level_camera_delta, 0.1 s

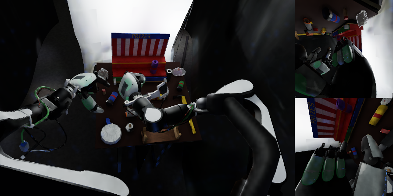R 67 648 470, 14 94 30, 74 10 -66, 52, tips 45 110 70, 47 34 76, 21 76 6, 35 73 -11, 48 72 -25. L -90 687 437, 89 45 -7, 11 -7 99, 97, tips 27 -131 74, 27 -7 78, 20 -73 13, 36 -71 1, 49 -73 -16. Camera 800, 11 83 55, 99 -13 0

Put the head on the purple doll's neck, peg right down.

R476530437475510518507t500499500i500501500 L500500500500500500500
